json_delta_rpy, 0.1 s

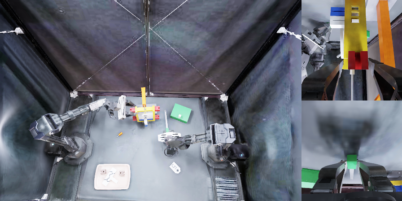R 135 -144 16, 54 4 -84, -8 100 0, 20. L 217 76 198, 7 -77 -64, 100 9 0, 42. Camera -241 -32 1236, 45 1 -89, 2 -100 0

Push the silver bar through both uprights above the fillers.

{"right": {"position": {"x": 0.6, "y": -1.2, "z": 11.9}, "rotation": {"roll": -0.1, "pitch": -0.2, "yaw": 0.3}, "grip": 0.19}, "left": {"grip": 0.01}}
